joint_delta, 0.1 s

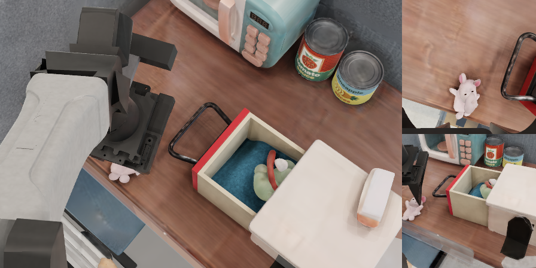R joints 36 82 47 -43 5 14, 184 131 61, 22 5 -97, 37 -93 3, 57. Camera 70 -109 770, 28 25 -93, 66 -75 0

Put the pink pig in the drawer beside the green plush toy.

R516477485523509549499
